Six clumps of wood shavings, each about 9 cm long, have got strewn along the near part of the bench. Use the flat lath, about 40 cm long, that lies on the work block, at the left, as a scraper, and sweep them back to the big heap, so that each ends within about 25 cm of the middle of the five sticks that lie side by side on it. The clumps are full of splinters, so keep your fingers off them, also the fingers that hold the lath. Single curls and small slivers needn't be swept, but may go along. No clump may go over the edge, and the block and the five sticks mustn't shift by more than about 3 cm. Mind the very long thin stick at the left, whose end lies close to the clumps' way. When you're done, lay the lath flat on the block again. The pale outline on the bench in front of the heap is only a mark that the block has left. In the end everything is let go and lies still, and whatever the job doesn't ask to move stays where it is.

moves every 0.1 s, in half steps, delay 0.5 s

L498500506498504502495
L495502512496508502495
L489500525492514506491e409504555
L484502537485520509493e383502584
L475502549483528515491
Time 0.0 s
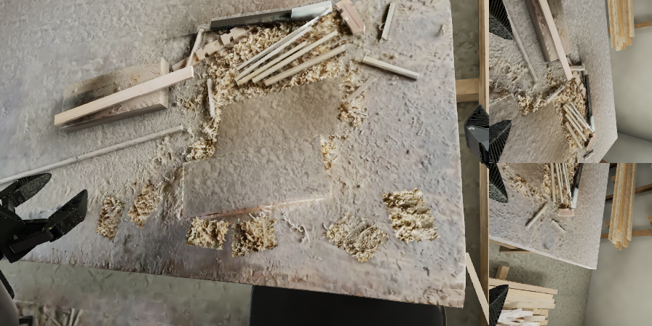C562 R533625306483559579598502519095e512614189 L372627297534559573592497460095e360585169

L475498559485532515493
L475498561485532517491
L477500559483532517493
L477502557483532517491
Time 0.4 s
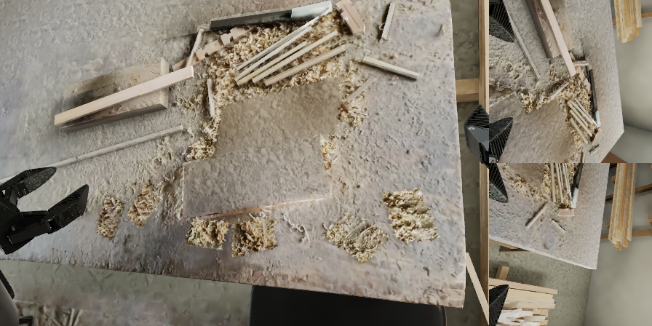C562 R533625306483559579598502519095e512614189 L370628301539566565588495452088e347585179

L475504557483532519493
L475506557485532521491
L475506557487532521494
L475516555489528519491
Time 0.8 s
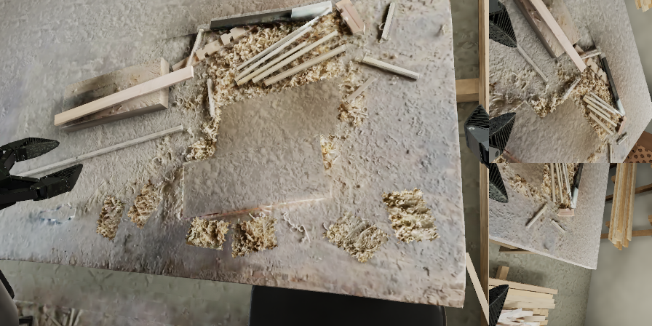C562 R533625306483559579598502519095e512614189 L366629310543576549577497436080e327581200

L473522553489524519494
L475534549491522518491
L473540551493520516493
L470550544493516516491
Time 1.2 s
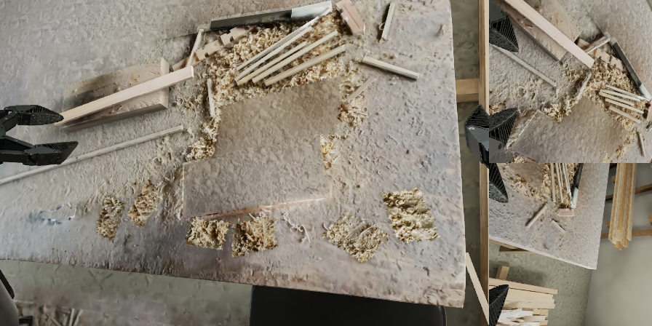C562 R533625306483559579598502519095e512614189 L362630321542586529560498420071e315566225

L468556544493514516493
L472558543491516516491
L472558543493516516493
L474558543493516514492
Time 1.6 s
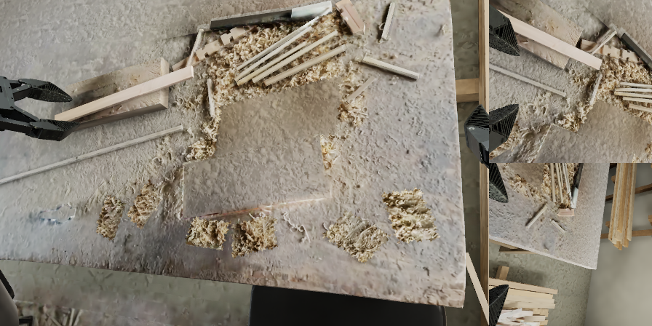C562 R533625306483559579598502519095e512614189 L358635333535592516543499410061e315547248

L476558543493516514494
L485536525497510510500
L489532519498508508500
L487534525498510508500
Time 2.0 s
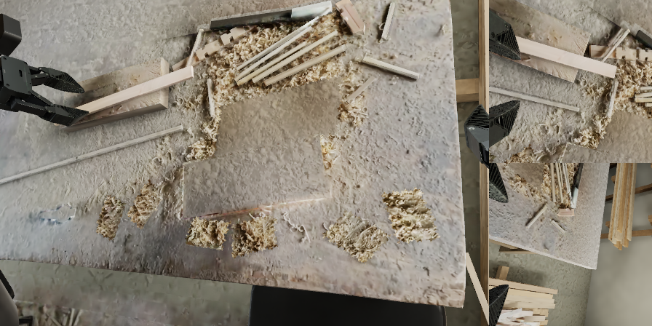C562 R533625306483559579598502519095e512614189 L354644342528595510534500406053e321537264

L489536525497512510500
L491524514498506506500
L493520510498504504500
L495518512500506504500
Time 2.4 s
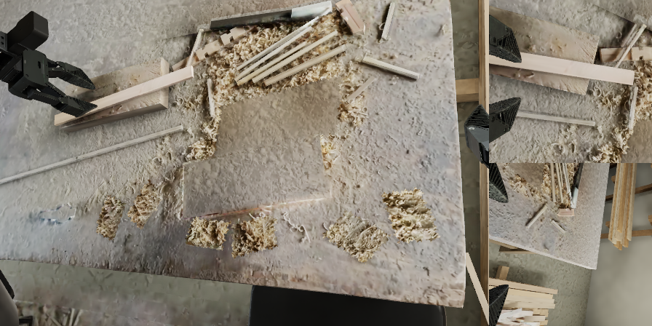C562 R533625306483559579598502519095e512614189 L350652349521598505525500403047e330538276

L497520512500506504500
L497516510500504504500
L496514508500504504500
L498510506
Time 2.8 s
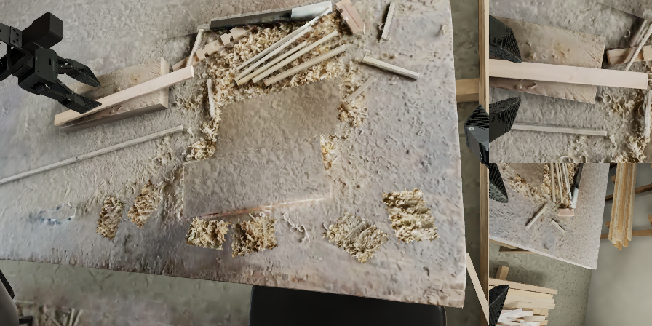C562 R533625306483559579598502519095e512614189 L348657353517599503519500402046e335542282

L498508506498504502500
L500508506
L500510508500504502500
L500510504
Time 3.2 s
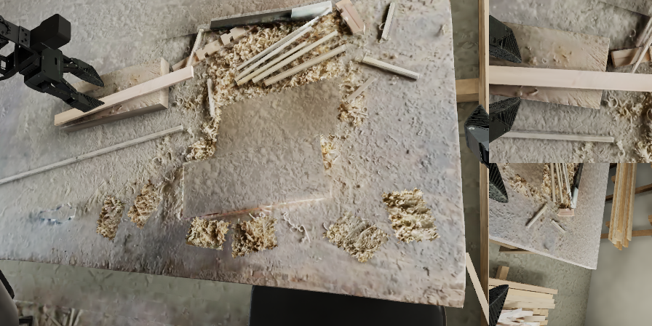C562 R533625306483559579598502519095e512614189 L347661356514599502516500401046e338544285

L500506502
hold
hold
hold
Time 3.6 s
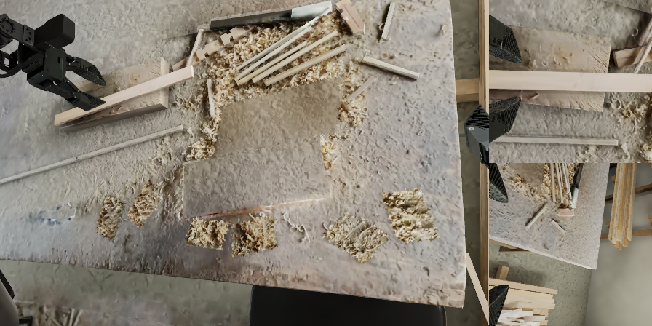C562 R533625306483559579598502519095e512614189 L346662357513599502514500401046e340546286

hold
hold
hold
hold
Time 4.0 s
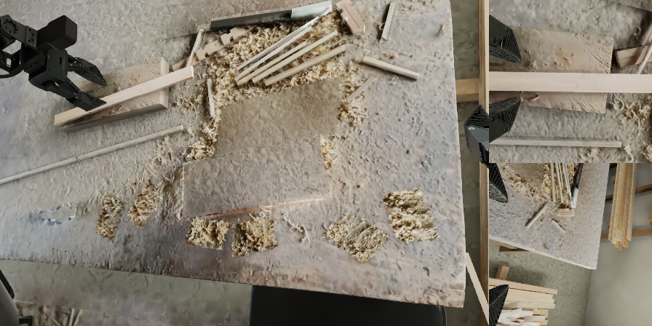C562 R533625306483559579598502519095e512614189 L346663357513599501513500401046e341547287

L500504500
L500508500
L500510500500502502500
L500508500
L500508500
L498510502
L500510502
L500508502
L500508500
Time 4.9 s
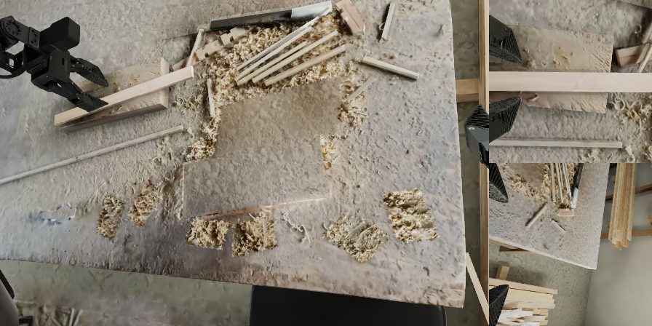C562 R533625306483559579598502519095e512614189 L346665357512599501512500401046e342548287

L500510500
L500510500
L500508502
L500508502
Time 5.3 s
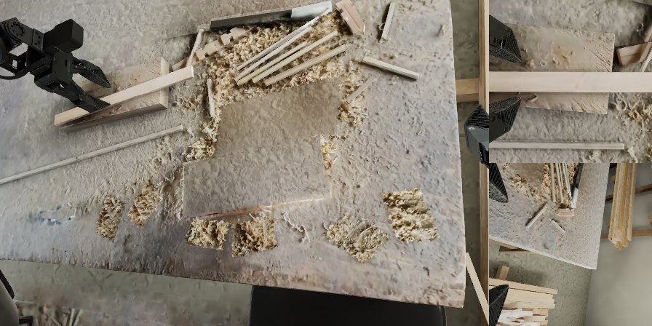C562 R533625306483559579598502519095e512614189 L346666357512599501512500401046e343550288

L500510500
L500510500
L500508500
L502508502
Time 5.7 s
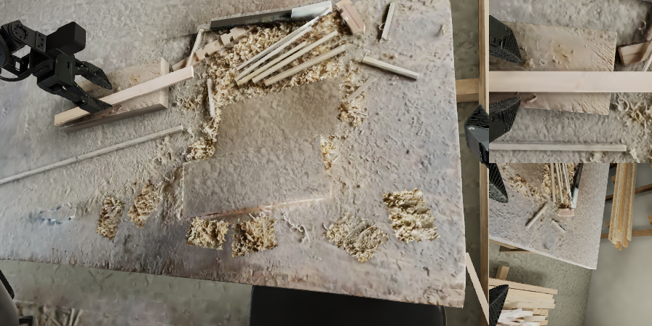C562 R533625306483559579598502519095e512614189 L346668357512599501512500401046e343551288

L500500500
L500500500
hold
hold
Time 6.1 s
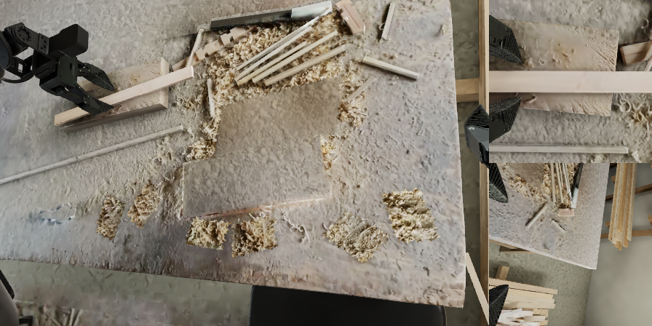C562 R533625306483559579598502519095e512614189 L346670357512599501512500401046e344552288

L500494500500500500490
L500488500500500500490
L498490500500500500460
L496496500500500500460
L496498498500500500470
L496500500500498500476
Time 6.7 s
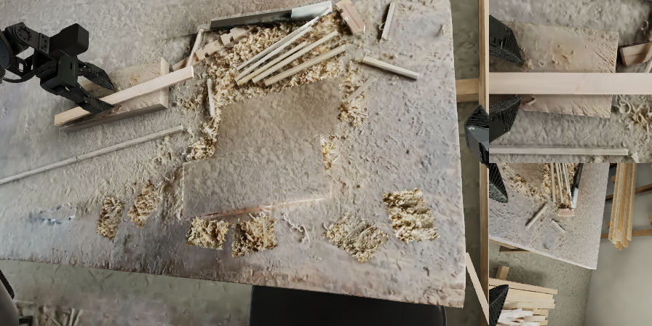C562 R533625306483559579598502519095e512614189 L346670358512599501512500401045e344553288

L496500500500498500476
L496500500500500500476
hold
hold
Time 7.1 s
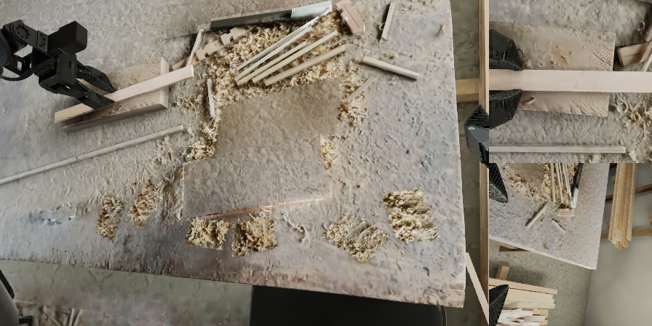C562 R533625306483559579598502519095e512614189 L346668358512599501511500401025e344552288

hold
hold
hold
hold
hold
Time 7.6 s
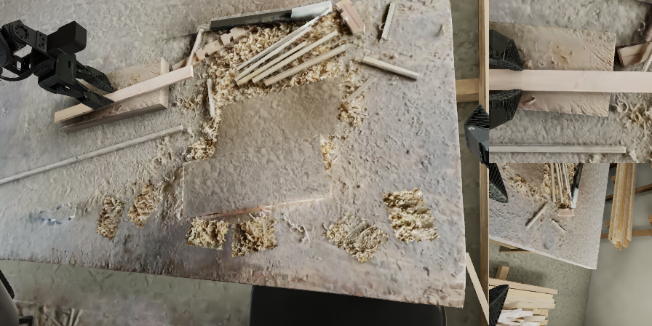C562 R533625306483559579598502519095e512614189 L346668358512599501511500401025e343551288

L500480500e492484496
L500448500e481460489
L504436504e477452487
L506458506e486470491
L504486502
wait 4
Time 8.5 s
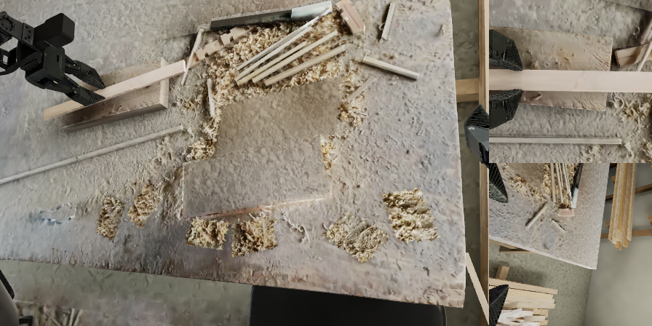C562 R533625306483559579598502519095e512614189 L346660358512599501512500401025e340546286

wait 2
L511500491
L521500481
L540498466
L550498457498502500490
L555498453
L555496453
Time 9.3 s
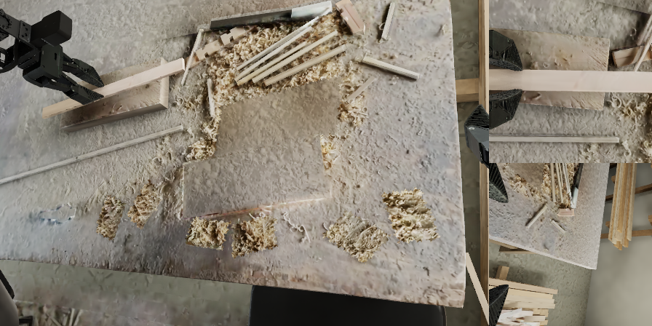C562 R533625306483559579598502519095e512614189 L346660357512599501512500401025e340545286

L557496449498502498490
L557498451
L555498453498502498490
L555498449
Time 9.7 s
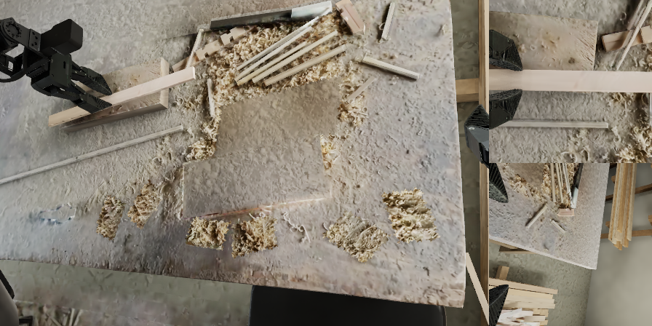C562 R533625306483559579598502519095e512614189 L353660350511599500511499401025e337541284

L555498451496502498490
L555498451
L557498453
L559498453498504500490
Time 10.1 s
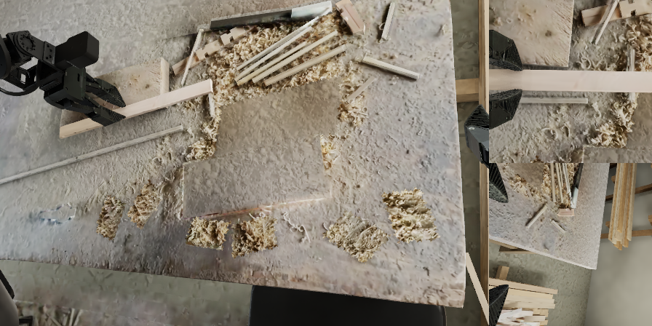C562 R533625306483559579598502519095e512614189 L364660341512599500511498401025e335537282

L557498451
L559498451
L557498451498502498490
L557498451496504498490
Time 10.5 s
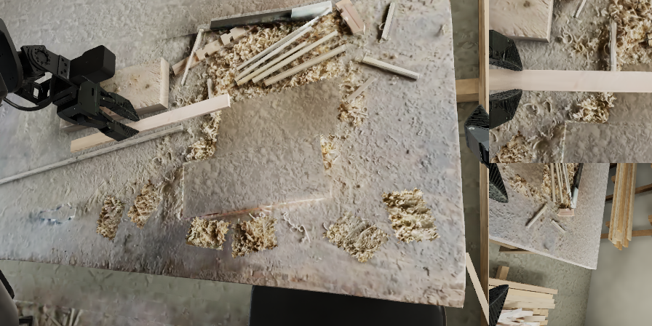C562 R533625306483559579598502519095e512614189 L375660329512599498511496401025e335535281

L555500449
L555500449
L555504447496504500490
L557506447
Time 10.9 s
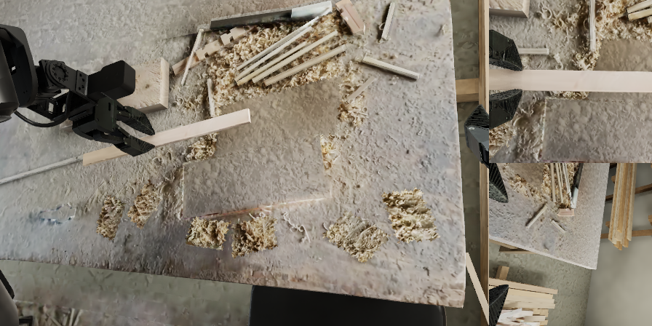C562 R533625306483559579598502519095e512614189 L386660320513599497510496401025e337535282

L555508449
L555508447
L557510445496502500490
L555510449
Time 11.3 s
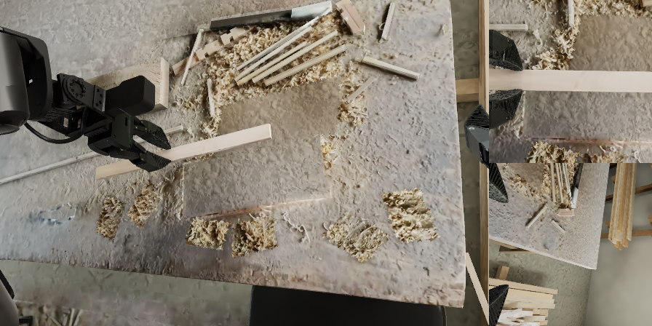C562 R533625306483559579598502519095e512614189 L395660311513599496509494401025e339535285

L555510449496504500490
L555510445
L555508447
L553510447496504498490
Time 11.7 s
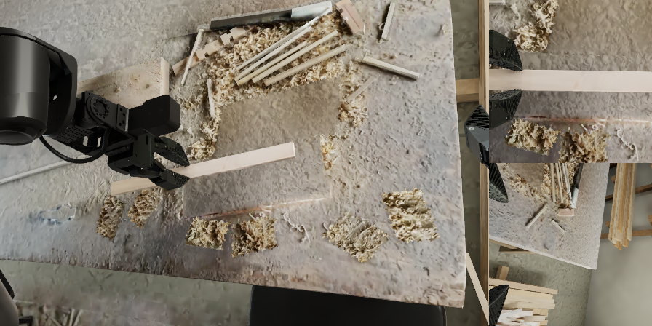C562 R533625306483559579598502519095e512614189 L407661300512599494508493401025e346537290

L555510445
L555510447
L557508445
L557508445496502500490
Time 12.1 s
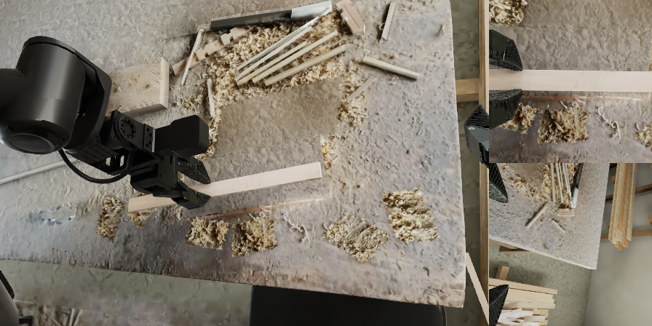C562 R533625306483559579598502519095e512614189 L417663291512599493507492401025e353541294

L555510449
L555510451
L557510447496502498490
L555510447
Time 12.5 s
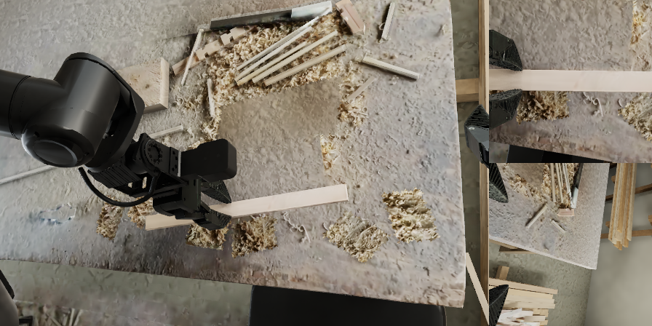C562 R533625306483559579598502519095e512614189 L426664282513599492506491401025e361544298

L555510449
L557508447496502500490
L555508449
L555510451e550544495
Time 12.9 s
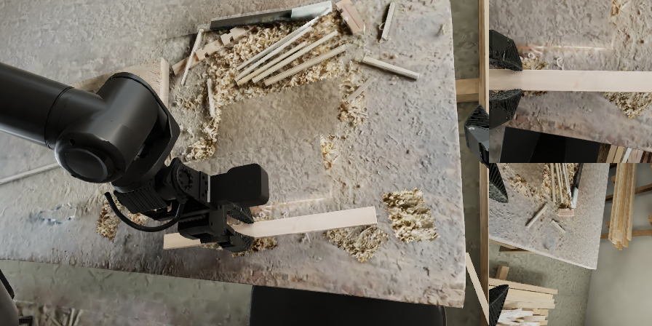C562 R533625306483559579598502519095e512614189 L438666271513599490505489401025e373549301

L551510451e542550492
L547508452494502500490
L536504464
L525512477e513540489
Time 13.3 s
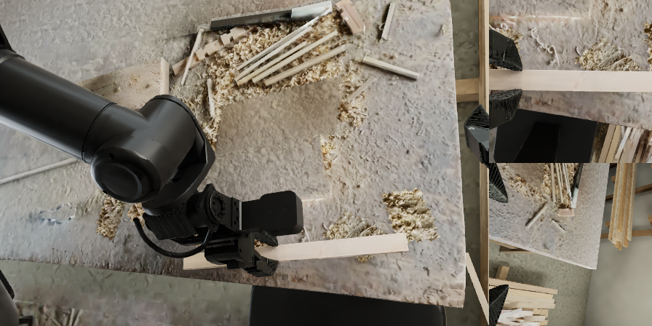C562 R533625306483559579598502519095e512614189 L448668262512599489504488401025e384555301

L519520483e503548486
L515520481
L511514489
L506512494
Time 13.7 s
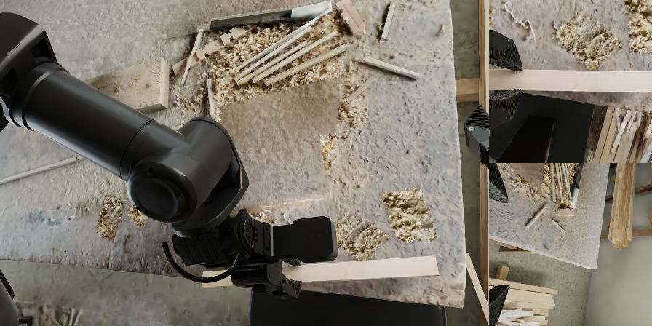C562 R533625306483559579598502519095e512614189 L455669254512598487503487401025e391561300

L504512496e489534489
L502512494e485538487
L504512492
L504510496
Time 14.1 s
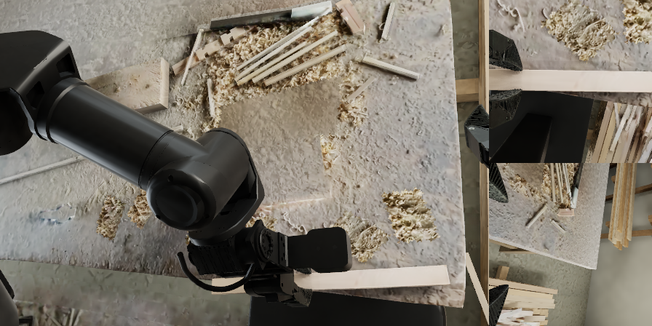C562 R533625306483559579598502519095e512614189 L458672252512598487503486401025e393568298

L502510498
L500510496e489526489
L500506496e488524491
L500504494
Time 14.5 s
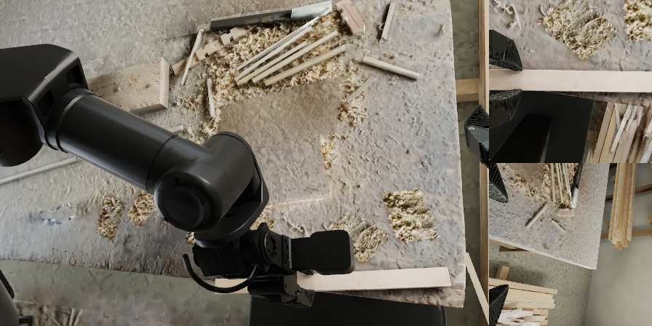C562 R533625306483559579598502519095e512614189 L458675252512598487503487401025e392572297

L500504494
L500504496
L500504496
L500504494
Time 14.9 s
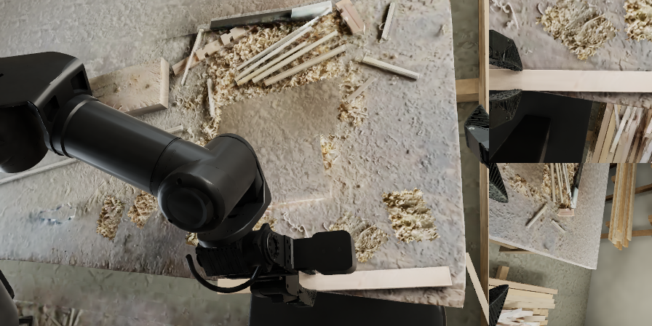C562 R533625306483559579598502519095e512614189 L459676252512598487503487401025e391575296

L500504494
L500504496
L500502496
L498498496
L491498514498492500490
L486498529498488500490e462506498
L483498551500482500490e452502499
L483500559500480498490
L484500567500482498490
L490498572500484500490
L496498576500490500490
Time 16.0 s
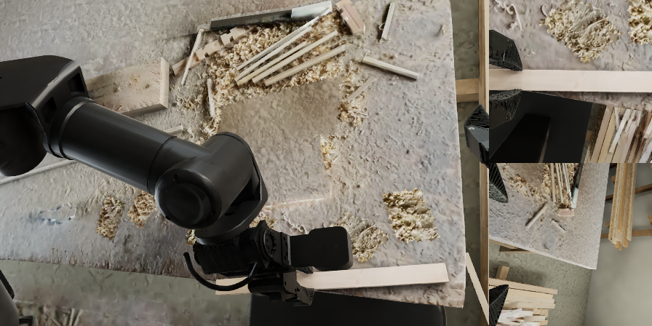C562 R533625306483559579598502519095e512614189 L457676255513598487507486401025e387575296

L502498576502494500490
L504498576502498500490
L506498574500502500490
L504498576502506500490
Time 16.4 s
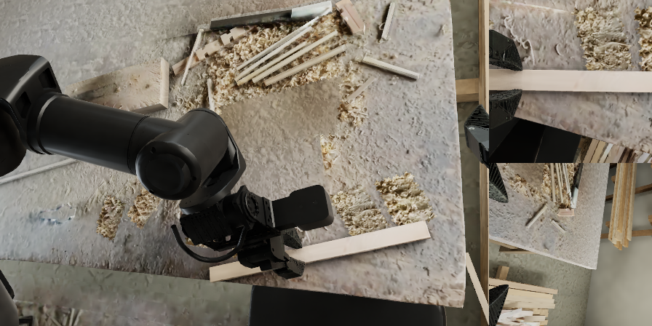C562 R533625306483559579598502519095e512614189 L454676267514598488518486403025e380574296

L500498576502506500490
L494498574502506500490
L490498574502506500490
L488498571500506500490
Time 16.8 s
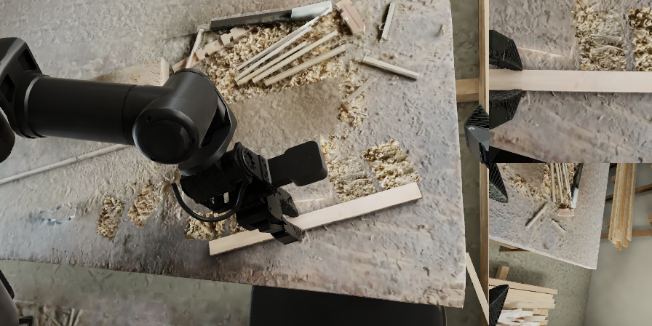C562 R533625306483559579598502519095e512614189 L453676281514598488519485403025e380569298

L488500571500506500490
L486500571502506500490
L484500569
L487498555502502500490
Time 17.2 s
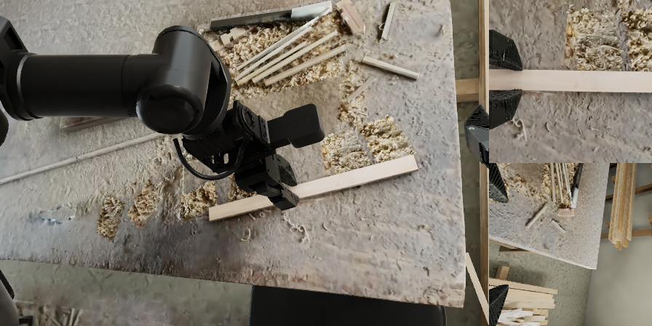C562 R533625306483559579598502519095e512614189 L452676295514598488514486402025e381565299

L490500542
L497496516
L500492500
L491470481500506500490
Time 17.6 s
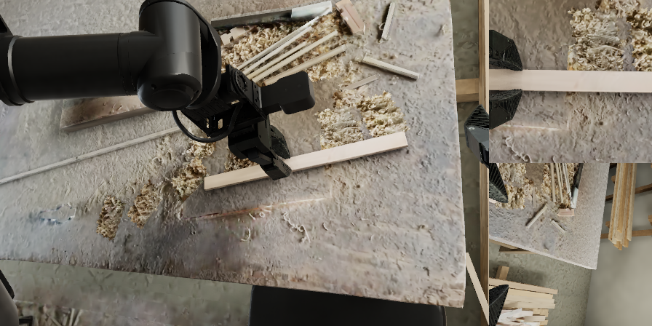C562 R533625306483559579598502519095e512614189 L449676309514598487509486402025e382561300

L479450473500512500490
L457462472500520500490e448474497
L441486473500524498490e440482493
L436500468498522500490
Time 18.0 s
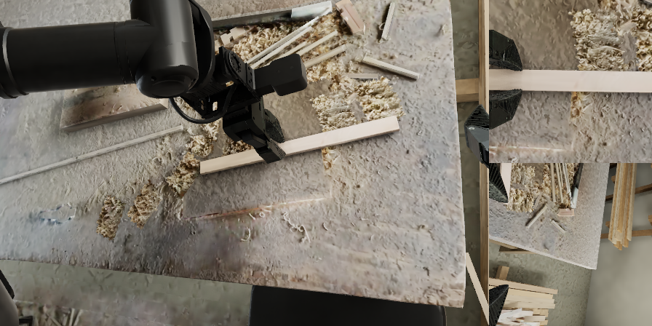C562 R533625306483559579598502519095e512614189 L448675314513598488509486401025e382559301

L434500470498524500490
L433498472498526500490
L431500472500524500490
L434500470500524500490
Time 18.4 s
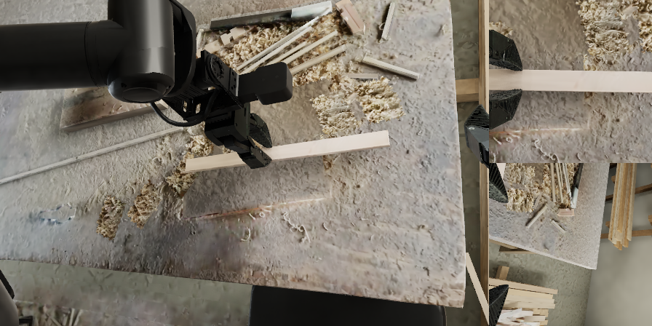C562 R533625306483559579598502519095e512614189 L441669309512598487498487401025e375554301

L432500468498524500490
L434498470498524502490
L432498470500524502490
L432500470500526500490
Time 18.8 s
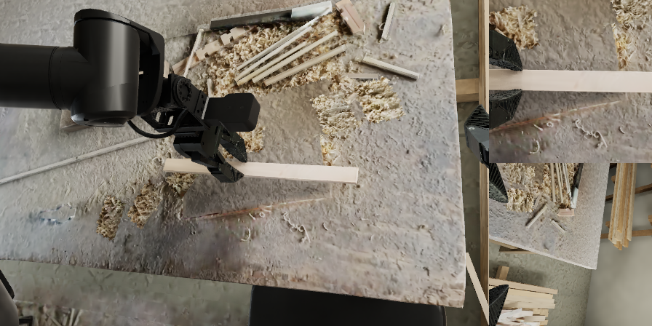C562 R533625306483559579598502519095e512614189 L426669303509598485478487403025e363549298

L432500470498524500490
L432500470498522500490
L432498470498524500490
L432500470498524502490
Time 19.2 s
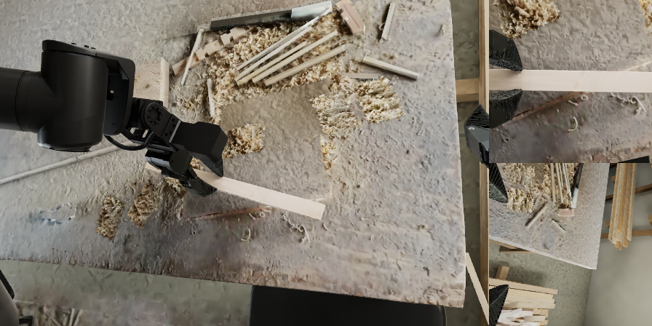C562 R533625306483559579598502519095e512614189 L415669298506598483463487408025e355545295

L431500472500522502490
L430500470500524502490
L432498470498524500490
L431498472498522500490
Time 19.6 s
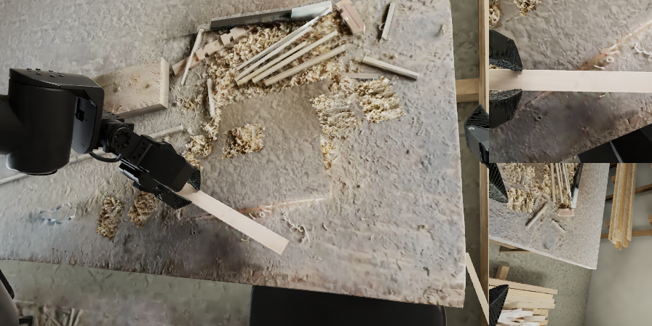C562 R533625306483559579598502519095e512614189 L399669292503598482445487418025e346539290

L429500472500522502490
L432500470498522502490
L434498470498524500490
L429498476500524500490
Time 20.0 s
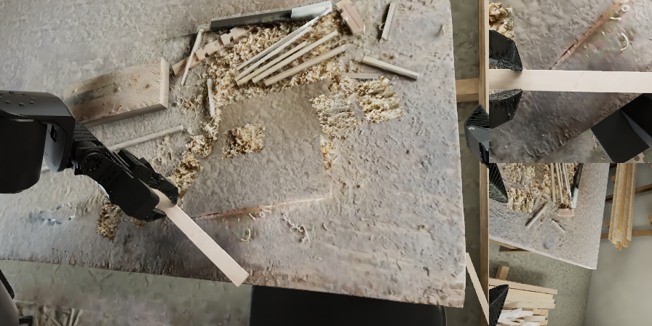C562 R533625306483559579598502519095e512614189 L388669288500598482432487427025e340535285

L429500476500522502490
L429500476500522502490
L427500476500524502490
L427498476500524502490
